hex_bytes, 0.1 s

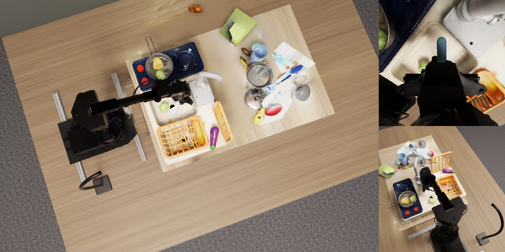R -22 1101 226, -1 100 1, 89 1 -46, 14. Camera 1243, 1 99 12, 100 -1 0

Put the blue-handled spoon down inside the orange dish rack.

8027FA805800800800DC3
